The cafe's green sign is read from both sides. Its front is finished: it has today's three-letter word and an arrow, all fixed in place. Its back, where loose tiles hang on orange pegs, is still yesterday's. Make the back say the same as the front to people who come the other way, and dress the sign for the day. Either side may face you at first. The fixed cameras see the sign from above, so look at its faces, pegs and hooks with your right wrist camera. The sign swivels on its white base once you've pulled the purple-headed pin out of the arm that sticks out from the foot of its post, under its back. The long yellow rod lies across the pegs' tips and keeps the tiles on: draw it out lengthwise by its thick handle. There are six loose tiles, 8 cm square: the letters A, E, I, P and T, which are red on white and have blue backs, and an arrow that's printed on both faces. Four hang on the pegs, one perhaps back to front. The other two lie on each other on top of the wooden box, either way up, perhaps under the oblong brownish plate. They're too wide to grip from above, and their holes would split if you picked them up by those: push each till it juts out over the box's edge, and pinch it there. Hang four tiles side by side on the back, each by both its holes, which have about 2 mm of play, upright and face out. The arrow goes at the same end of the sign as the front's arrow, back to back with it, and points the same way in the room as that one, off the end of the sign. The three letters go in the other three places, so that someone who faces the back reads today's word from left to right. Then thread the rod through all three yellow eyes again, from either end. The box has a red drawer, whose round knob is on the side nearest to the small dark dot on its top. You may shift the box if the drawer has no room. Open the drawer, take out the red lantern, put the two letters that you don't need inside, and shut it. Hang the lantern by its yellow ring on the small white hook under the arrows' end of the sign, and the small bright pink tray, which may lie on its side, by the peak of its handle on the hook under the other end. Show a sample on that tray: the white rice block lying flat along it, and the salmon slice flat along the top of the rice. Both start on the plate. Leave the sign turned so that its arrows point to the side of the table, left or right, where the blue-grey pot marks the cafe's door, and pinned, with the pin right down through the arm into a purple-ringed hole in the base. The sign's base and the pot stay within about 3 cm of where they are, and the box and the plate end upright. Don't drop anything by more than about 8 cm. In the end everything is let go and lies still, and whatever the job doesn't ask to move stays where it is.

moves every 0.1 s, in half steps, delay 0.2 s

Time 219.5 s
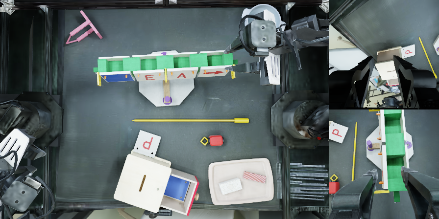C587 R534643285430571496496502600031 L422647225521597485555501584032

R499518490
R501516490
R501516490
R501516490
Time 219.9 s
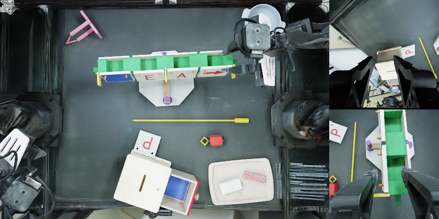C587 R533646285430571496496502600031 L422647225521597485555501584032

R501514490
R501514490
R501514490
R501514490
R499510494
R500508496
R500506496
hold
